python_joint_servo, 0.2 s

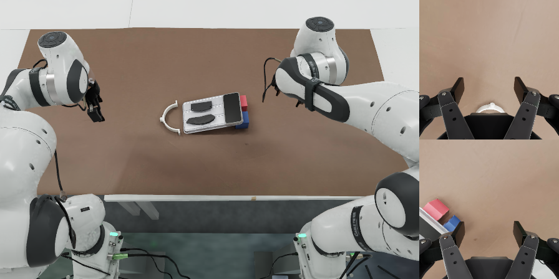R joints 18 -17 -3 -136 0 119 53, 435 -283 176, 0 0 -100, -59 -81 0, 76. L joints 15 -31 -22 -145 -13 117 -99, 390 369 175, 0 -1 -100, 97 24 -1, 76. Camera -154 -19 1092, 43 1 -90, 0 -100 -1
right.servo_j([0.311, -0.297, -0.051, -2.375, 0.001, 2.082, 0.921])
right.gripper.move(0.076)
left.servo_j([0.262, -0.544, -0.382, -2.535, -0.226, 2.035, -1.726])
left.gripper.move(0.076)

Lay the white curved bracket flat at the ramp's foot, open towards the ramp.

right.servo_j([0.311, -0.288, -0.051, -2.367, 0.001, 2.083, 0.922])
